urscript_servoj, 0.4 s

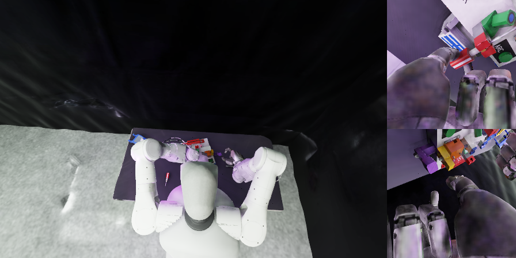R joints 128 -16 -88 114 27 -60 40, 461 -169 151, 37 60 -71, -86 51 -2, 26, tips -39 -77 198, -35 -109 197, -18 -75 99, 1 -78 91, 19 -87 80. L joints 118 -13 -55 95 -99 -14 9, 372 -21 96, 3 0 -100, 32 -95 1, 16, tips -40 84 194, -40 109 195, -17 75 101, 3 76 93, 21 82 84. Camera -86 36 1324, 53 2 -85, 8 -100 2
servoj([2.2339, -0.2755, -1.5286, 1.9938, 0.4738, -1.0394, 0.6901]) # right
rq_move(185) # right
set_thumb([-0.039, -0.077, 0.198]) # right
set_index([-0.035, -0.109, 0.197]) # right
set_middle([-0.018, -0.075, 0.099]) # right
set_ring([0.001, -0.078, 0.091]) # right
set_little([0.019, -0.087, 0.080]) # right
servoj([2.0549, -0.2311, -0.9516, 1.6665, -1.7353, -0.2406, 0.1497]) # left
rq_move(213) # left
set_thumb([-0.040, 0.084, 0.194]) # left
set_index([-0.040, 0.109, 0.195]) # left
set_middle([-0.017, 0.075, 0.101]) # left
set_ring([0.003, 0.076, 0.093]) # left
set_little([0.021, 0.082, 0.084]) # left

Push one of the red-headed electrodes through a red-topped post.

rq_move(182) # right
set_thumb([-0.039, -0.078, 0.198]) # right
servoj([2.0516, -0.2341, -0.9527, 1.6432, -1.7334, -0.2460, 0.1677]) # left
rq_move(223) # left
